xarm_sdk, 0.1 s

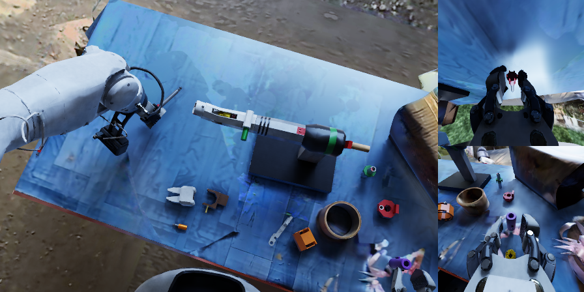R 274 -420 60, 96 10 -25, 11 -99 0, 37. L 548 213 37, 17 -12 -98, 54 84 -1, 23. Camera 232 -15 857, 30 5 -95, 17 -98 0
right.set_servo_cartesian([274.4, -420.5, 59.9, 179.2, -75.7, 7.0])
right.set_gripper_position(260)
left.set_servo_cartesian([548.2, 213.2, 37.4, -179.5, 11.6, 147.5])
left.set_gripper_position(160)

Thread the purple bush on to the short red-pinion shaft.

right.set_servo_cartesian([286.9, -418.6, 52.7, 179.5, -75.7, 6.9])
right.set_gripper_position(252)
left.set_servo_cartesian([548.1, 213.4, 37.4, -179.5, 11.7, 147.5])
left.set_gripper_position(0)
